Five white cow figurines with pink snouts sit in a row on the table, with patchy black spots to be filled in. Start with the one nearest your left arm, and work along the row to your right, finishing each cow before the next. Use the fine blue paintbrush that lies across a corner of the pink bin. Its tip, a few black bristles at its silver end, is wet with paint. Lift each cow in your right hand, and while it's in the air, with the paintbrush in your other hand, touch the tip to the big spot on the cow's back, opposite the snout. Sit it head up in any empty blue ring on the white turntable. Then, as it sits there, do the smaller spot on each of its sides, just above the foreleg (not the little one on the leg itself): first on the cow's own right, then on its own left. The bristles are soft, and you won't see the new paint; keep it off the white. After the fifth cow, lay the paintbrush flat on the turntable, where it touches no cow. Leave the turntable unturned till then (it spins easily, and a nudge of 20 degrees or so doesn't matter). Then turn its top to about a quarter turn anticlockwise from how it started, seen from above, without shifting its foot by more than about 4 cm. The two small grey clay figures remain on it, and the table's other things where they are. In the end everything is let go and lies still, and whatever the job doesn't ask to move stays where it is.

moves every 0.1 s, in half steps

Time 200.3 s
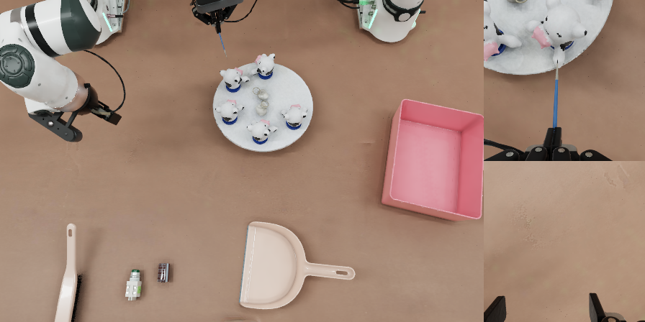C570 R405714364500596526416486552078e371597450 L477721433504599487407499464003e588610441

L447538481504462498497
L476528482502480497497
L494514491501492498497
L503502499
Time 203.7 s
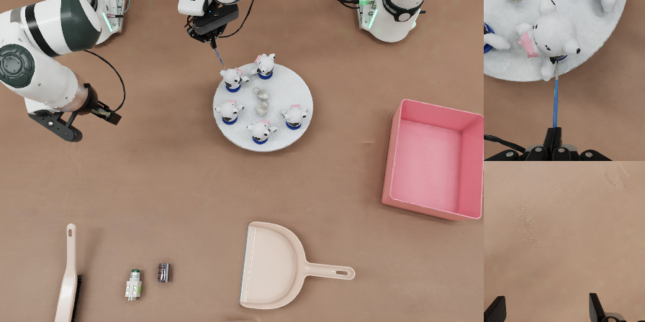C570 R405714364500596526416486552078e371597450 L474727425507599489412500452003e582616437

hold
hold
hold
hold
hold
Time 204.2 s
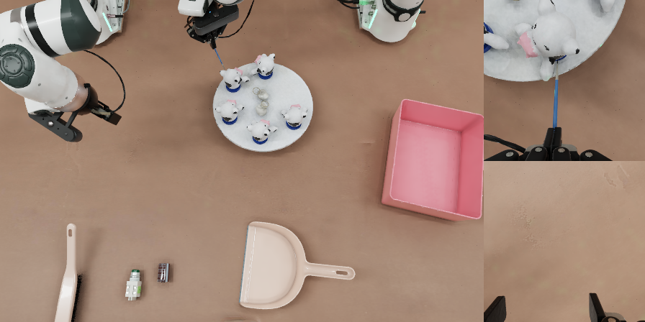C570 R405714364500596526416486552078e371597450 L474727425506599489412500452003e582616437

L502504497
L506506492
L504506491
L503504492
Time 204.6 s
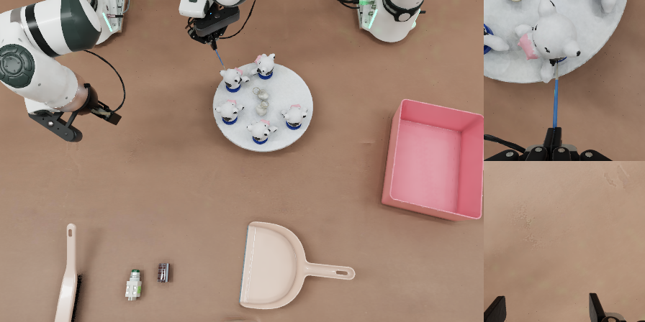C570 R405714364500596526416486552078e371597450 L475728424506599489412500452003e582616437

L501502496
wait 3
L496496507
L491492513
L480470533
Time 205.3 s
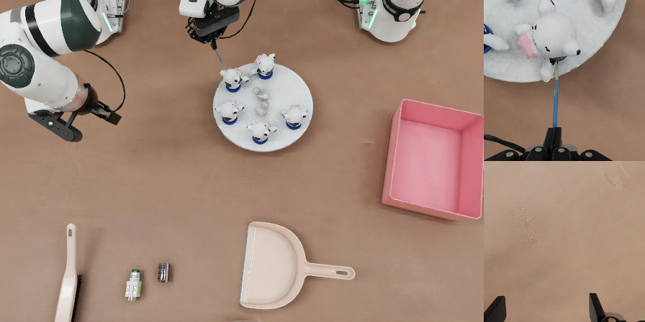C570 R405714364500596526416486552078e371597450 L474728425506599490412500452003e582616437

L472452549
L476418542
L486390532497496498497
L523384501491496496497
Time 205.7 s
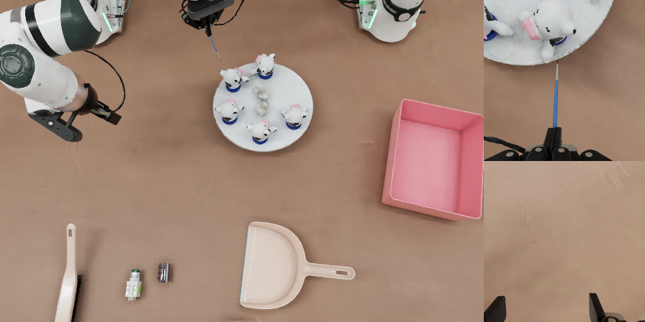C570 R405714364500596526416486552078e371597450 L471718431505599489411499454003e583614440

L557390476486496493497
L606428451478498493497
L641462434472498491497
L671492425471498490497
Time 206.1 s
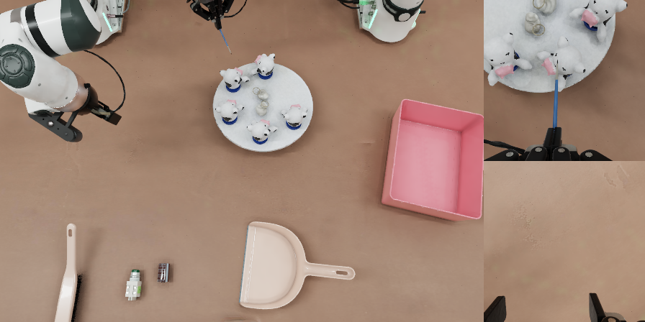C570 R405714364500596526416486552078e371597450 L483707424508597478411497454003e592606448

L681506422467500492497
L684506421466500494497
L682502420463500494497
L680500419462502496497
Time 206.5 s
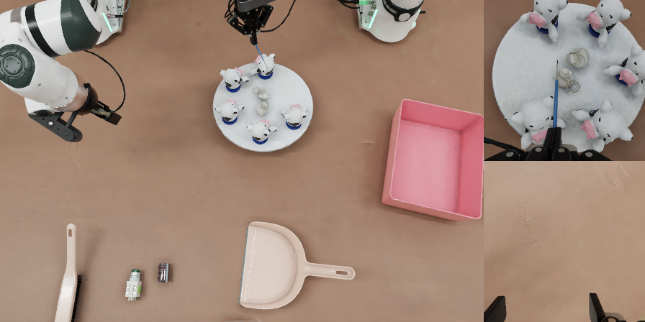C570 R405714364500596526416486552078e371597450 L508711413512593464411494454003e606598461

L677500417460502495497
L664532418459504496497
L651562423462504496497
L609602446471504500497
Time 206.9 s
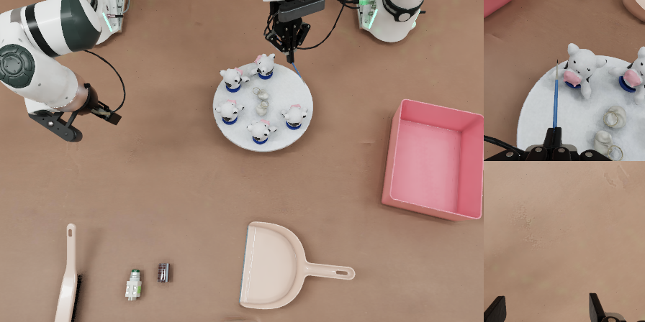C570 R405714364500596526416486552078e371597450 L533718400515584447410489458003e614596473

L570630465482502502497
L524618485491500503497
L491600499
L468566500504500505497
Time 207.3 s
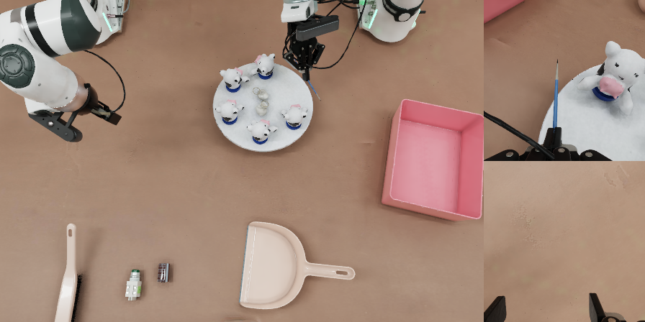C570 R405714364500596526416486552078e371597450 L544735398515580442410488459003e611596466

L462538496504500505497
L462518489
L465510484497500505497
L470514484495498504497
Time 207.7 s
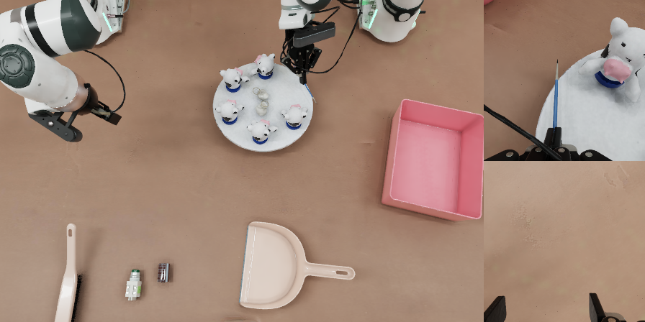C570 R405714364500596526416486552078e371597450 L542740399515581444409488459003e608598459

L473520487495498504497
L473524487
L472528488
L473524487
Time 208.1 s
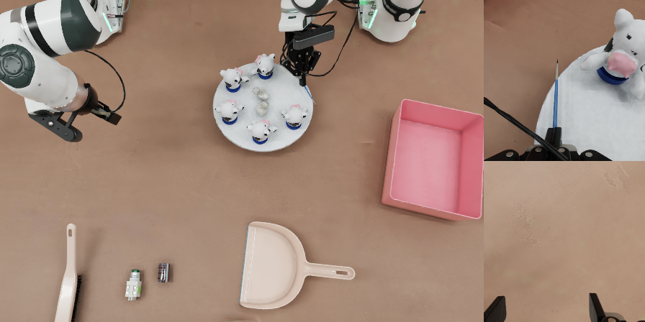C570 R405714364500596526416486552078e371597450 L543743399515581443409488460003e607598455

L471520485
L472512484
L472506484
L473500482
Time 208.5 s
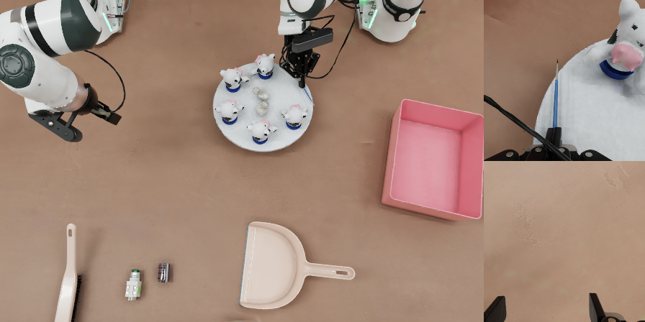C570 R405714364500596526416486552078e371597450 L542746400515582444409489459003e606599452

L473498482495498504497
L473496482495498504497
L475496483495498504497
L477500487
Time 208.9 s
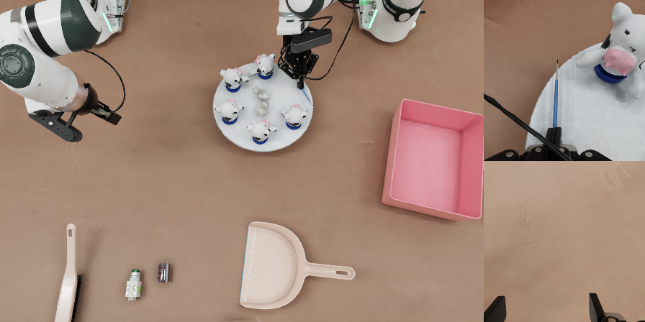C570 R405714364500596526416486552078e371597450 L541745398514581443410487459003e605600451

L485502494
L490504500
L495502504
hold
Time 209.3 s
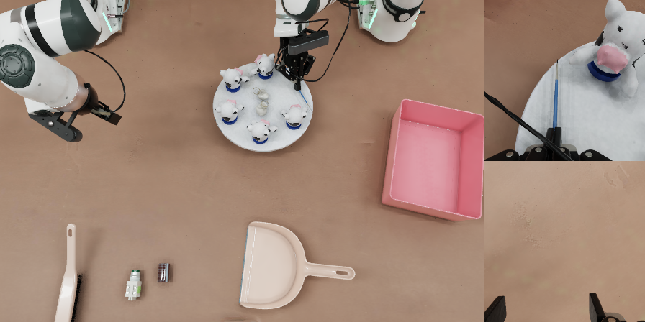C570 R405714364500596526416486552078e371597450 L539746397514581443410486458003e604601448

L502496501
L503494499
L504494498
L504494498
L504494498
L504494498
L503494499
L503494499
L503494499
L503496499
L504496501
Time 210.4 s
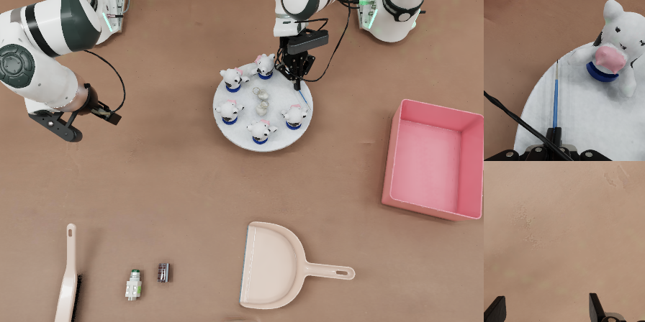C570 R405714364500596526416486552078e371597450 L539745397514581442410486458003e604601449

L504498501
L505500503
L505502503
L502502504
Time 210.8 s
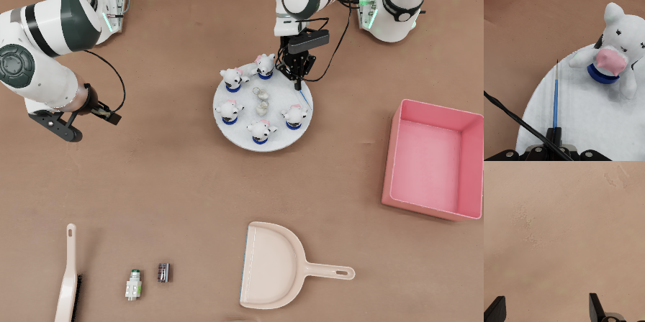C570 R405714364500596526416486552078e371597450 L539745397514580442410486459003e604600449

hold
hold
hold
hold
L497502501502500501520
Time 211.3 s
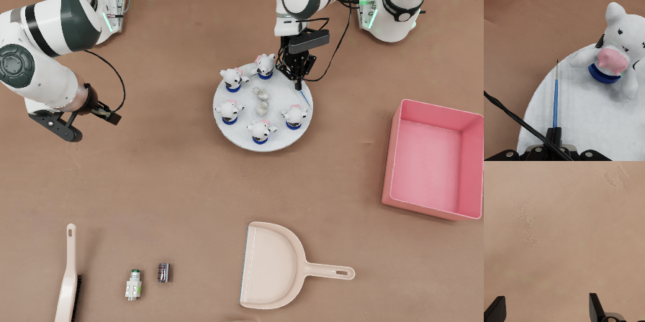C570 R405714364500596526416486552078e371597450 L539745397514580442410486459003e604600449

L497502501502500501520
L499500502502500501520
L500500500500500500508
hold
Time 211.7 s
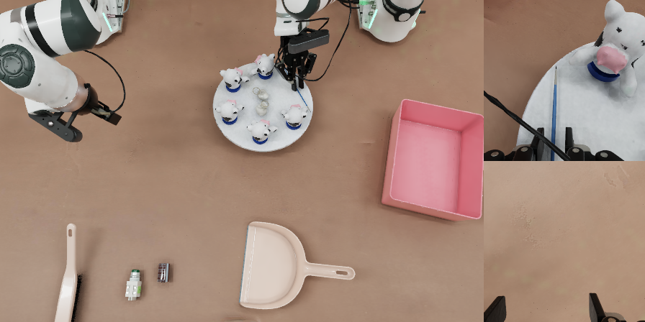C570 R405714364500596526416486552078e371597450 L539745398514581442410486459023e605600450

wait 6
L501494498
L501486498
L500474500503500499500
L500462500504500501500
L489472498524502504500
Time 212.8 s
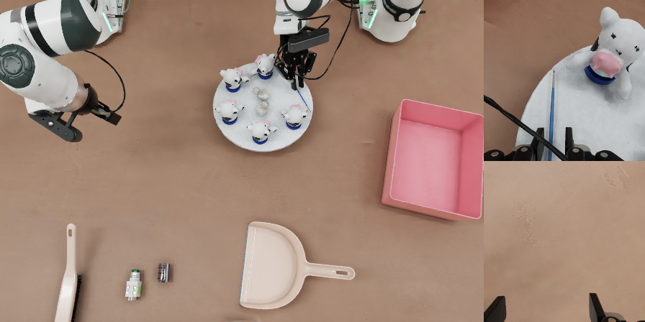C570 R405714364500596526416486552078e371597450 L538743397514582444410486459023e606599452

L482484495539504510500
L473502489559504513477
L478510483552504513477
L471518478559504513478
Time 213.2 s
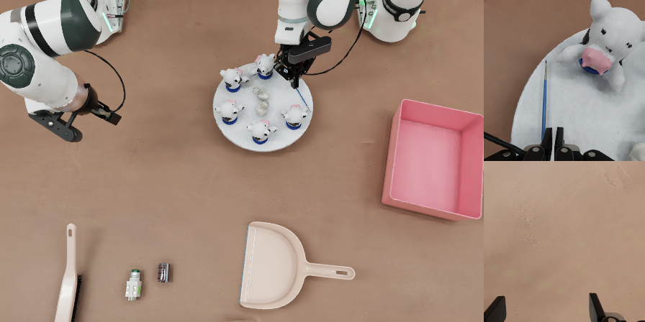C570 R405714364500596526416486552078e371597450 L536741396508593465409492458004e609598454

L468520486550502512493
L457524493554504513500
L449530497559504513500
L453532502550504512500
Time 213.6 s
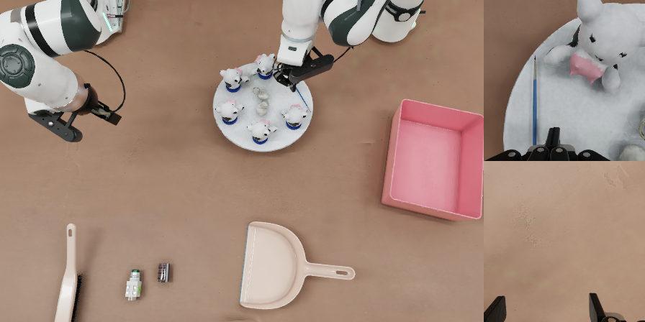C570 R405714364500596526416486552078e371597450 L534741394503599487409497459000e610599449

L460534502538502509500
L469532506525500505500
L475528512518500502500
L478522514513500502500
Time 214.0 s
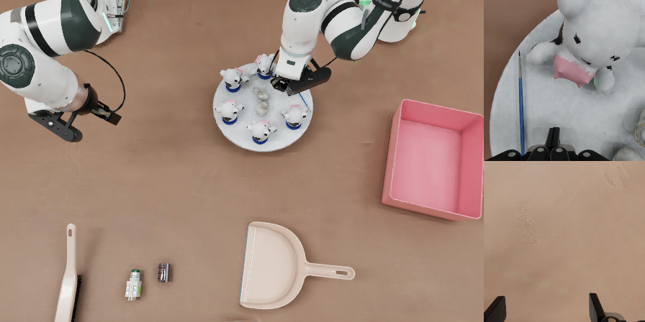C570 R405714364500596526416486552078e371597450 L532744393500600495409498459000e609602441

L483520510512500501500
L483518508510500500500
L484520506510500500500
L484522506509500501500
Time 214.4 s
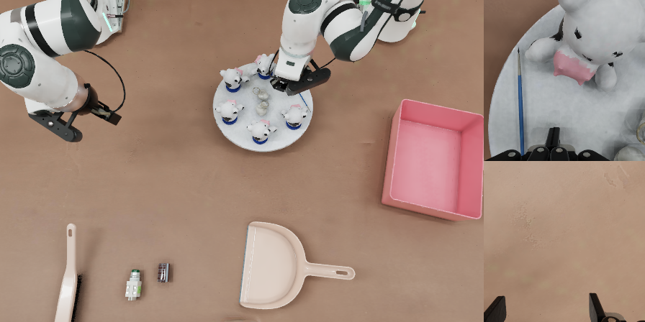C570 R405714364500596526416486552078e371597450 L531745394500600496409498459000e609602441

L484524506509500501500
L483526503507500500500
L483526503507500500500
L483524500507500500500
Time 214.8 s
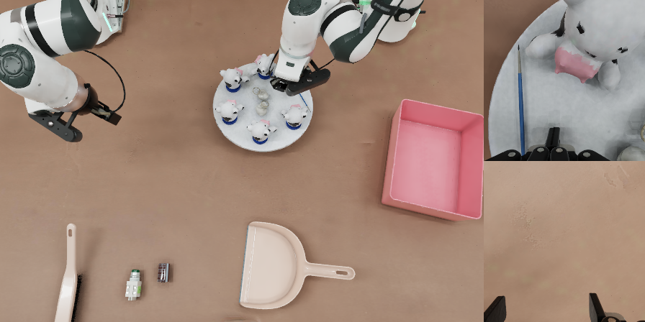C570 R405714364500596526416486552078e371597450 L532746395500600497409499459000e609602440

L483520500506498502500
L482518498
L484518499
L484518499
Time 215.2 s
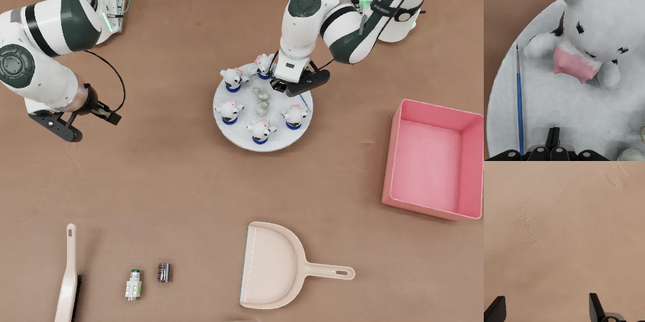C570 R405714364500596526416486552078e371597450 L531747395500600498409499459000e609603439

L484516499
L487514501
L492510502
L500500500500500500500
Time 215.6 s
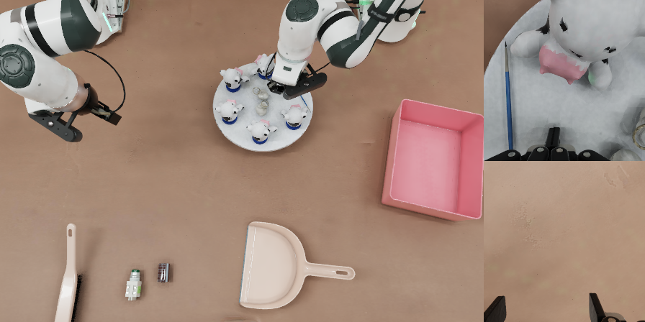C570 R405714364500596526416486552078e371597450 L529748394499600499409499459001e608604436

L500500500
L502490501
L502490501
L502490501e503494509
L503492502
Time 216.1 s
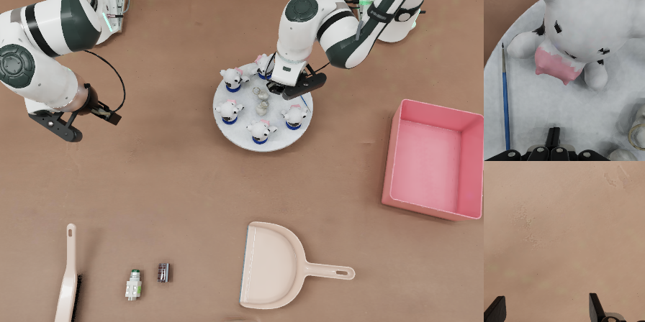C570 R405714364500596526416486552078e371597450 L528747394499600499409498459001e608604436

L505492503
L507494504
L507494504
L507494504
L507494504
L508494503
L507494500
L507494497
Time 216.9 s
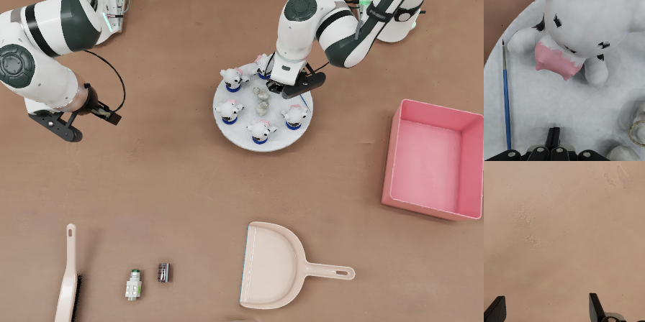C570 R405714364500596526416486552078e371597450 L529747394499600499409499459001e608604436

L507494497
L506494499
L503494502
L502496504
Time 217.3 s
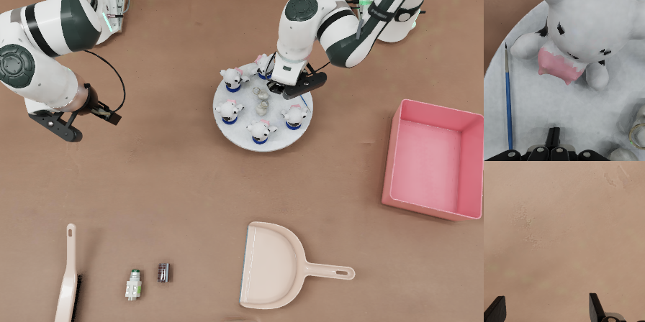C570 R405714364500596526416486552078e371597450 L529747394499600499409499459001e609604437

L502498504
L503500502
L503502502
L503502502
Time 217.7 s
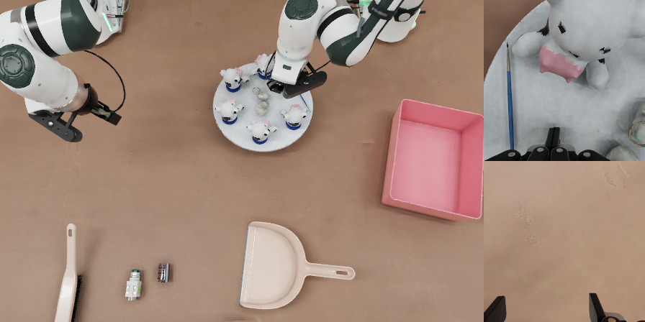C570 R405714364500596526416486552078e371597450 L529746394499600499409499459001e609603437

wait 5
L498506499
L498506499
L498506499
L498506499
L497504498
L497504498
L497504498
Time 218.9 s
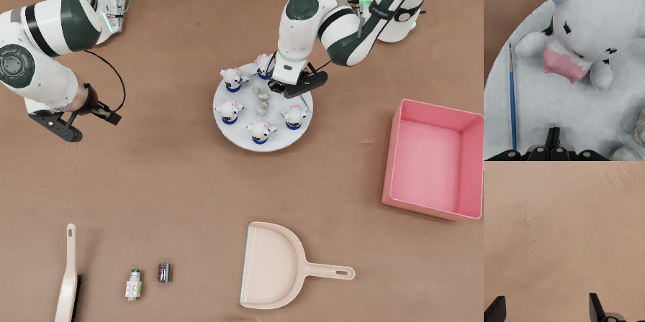C570 R405714364500596526416486552078e371597450 L530746394500600499409499459001e609603437

L496504499
L496538499
L496542499
L493544503
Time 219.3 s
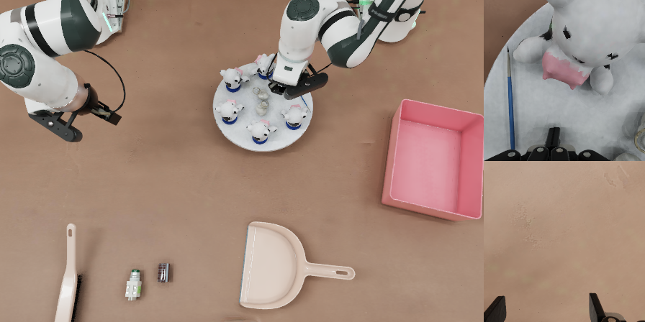C570 R405714364500596526416486552078e371597450 L530748393499600497409498459001e608604437

L493540507
L493536507
L493532507506496502500
L491528513506492502500
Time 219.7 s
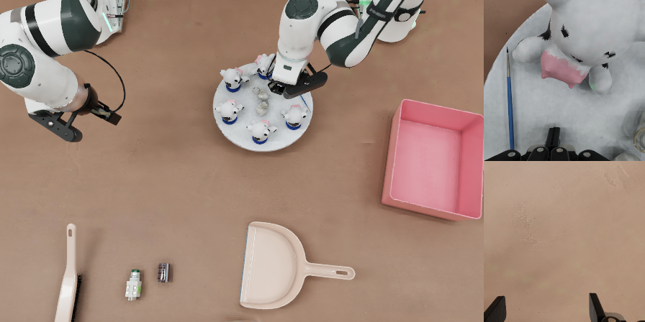C570 R405714364500596526416486552078e371597450 L530748393500600497409499460001e608604437

L489526517506488502500
L485522526506480502500
L480522533506476502500
L476522539506470502500
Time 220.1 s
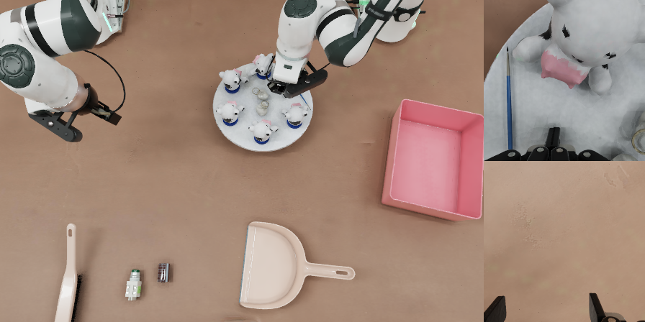C570 R405714364500596526416486552078e371597450 L529748394500600496412498452001e608604437

L474524543506468502500
L471524543506468502500
L470524540506468502500
L470522538506466502500
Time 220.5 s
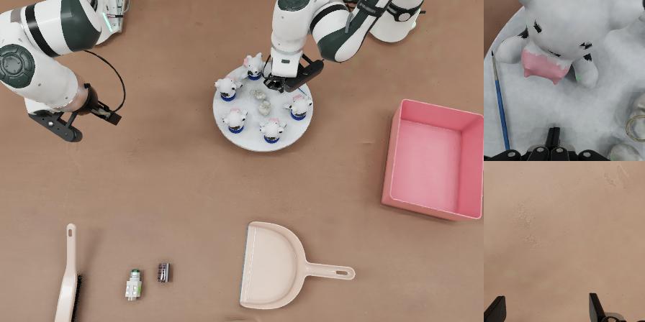C570 R405714364500596526416486552078e371597450 L525748398499600496420497440001e606604438

L471520536506466502500
L470520533507466500500
L468522529507466500500
L465524527508466498500
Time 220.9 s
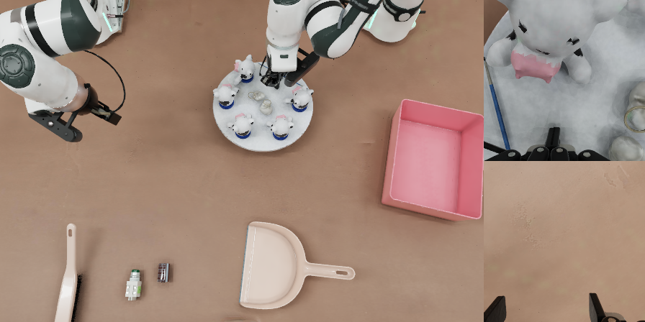C570 R405714364500596526416486552078e371597450 L522748402499600495431496428001e604604439

L462528525508466498500
L460532524508466498500
L459534521508466498500
L460536516509466497500
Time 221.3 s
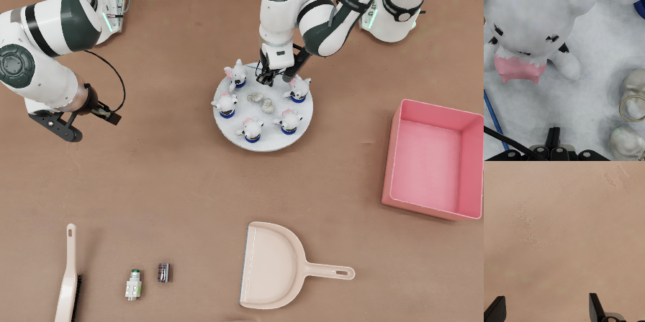C570 R405714364500596526416486552078e371597450 L516748404498600495444494418001e602605439

L461536515509466497500
L463538511508468496500
L467534509509470494500
L476536508509476494500
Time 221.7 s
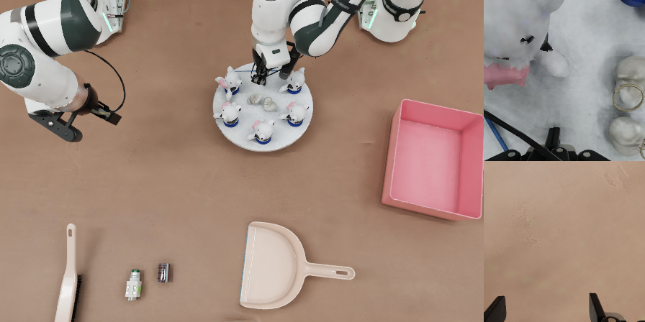C570 R405714364500596526416486552078e371597450 L511748405497600495457494410001e599606438

L479538505509478494500
L482540505509480494500
L483538503509480494500
L489540505507484493500e467526478
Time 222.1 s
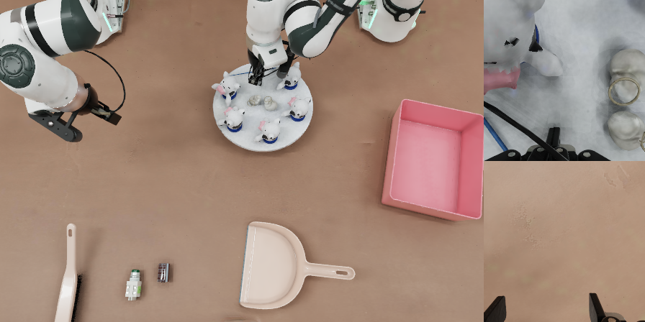C570 R405714364500596526416486552078e371597450 L508748404497600495465495407001e597607437

L489540505507484493500e465526481
L489540505507484493500
L494540506509486494500
L498540506510488492500
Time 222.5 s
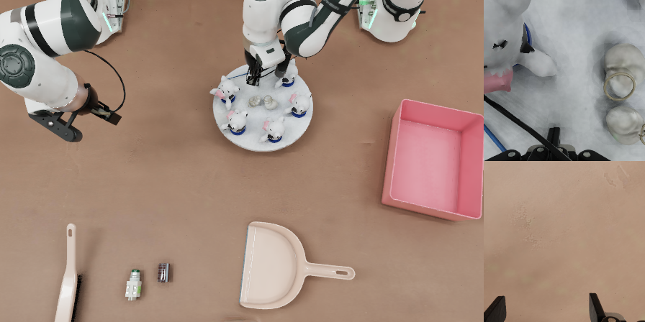C570 R405714364500596526416486552078e371597450 L506748404497600494469494405001e595608438

L500540507510490492500
L503542507510492492500
L504544508510494492500
L506546509510494492500
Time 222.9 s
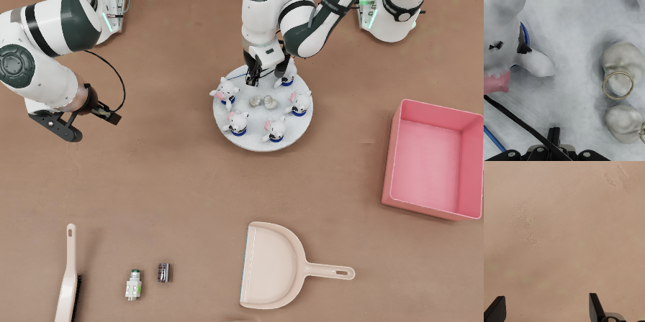C570 R405714364500596526416486552078e371597450 L505748403497600495471494405001e595608437

L500500500500500500500
hold
hold
hold
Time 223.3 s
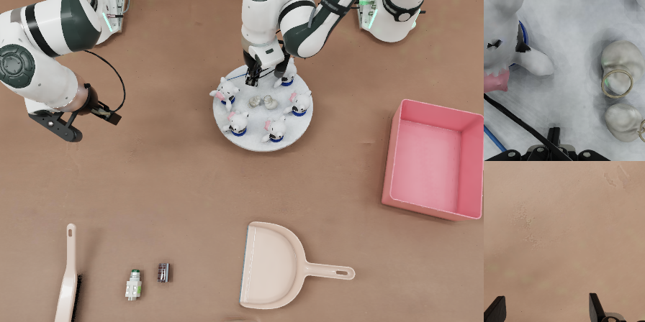C570 R405714364500596526416486552078e371597450 L505748403497600494471494405001e595608438

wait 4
L502496501
L502490501
L502462501
L502434501
L503392502
L504362501
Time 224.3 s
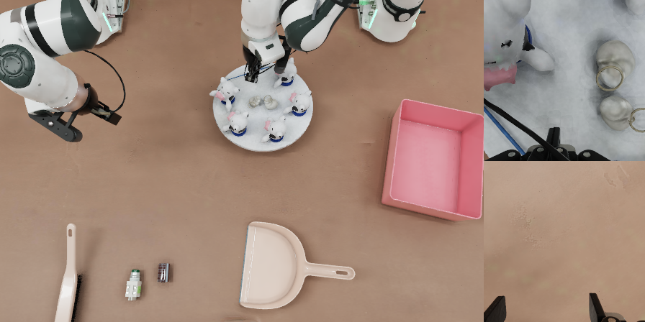C570 R405714364500596526416486552078e371597450 L505740404496600495471494405001e598605442

L506342499
L508338498
L526348501501500498540
L544360503501500498540
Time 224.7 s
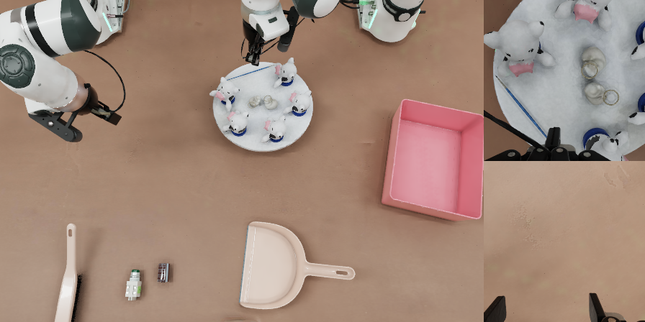C570 R405714364500596526416486552078e371597450 L506717403497600494471493405007e606599454

L588388502501500498540
L626408503501500498540
L650434503500500500540
L662450503498498499540
